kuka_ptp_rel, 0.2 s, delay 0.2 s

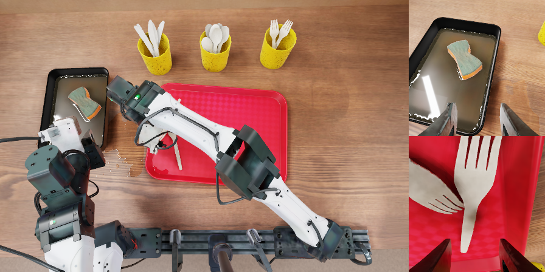R joints 55 147 134 -68 18 -110, 351 144 45, 33 -7 -94, 31 95 3, 38. L joints 19 35 24 -21 3 3, 252 323 166, 82 21 -54, 25 -97 0, 37. Camera 55 30 790, 29 0 -96, -2 -100 -1

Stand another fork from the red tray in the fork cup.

R: PTP_REL {A1 -0.03, A2 0.08, A3 0.51, A4 -0.42, A5 -0.06, A6 0.01}
R: GRIP(0.0)
L: GRIP(35.9)
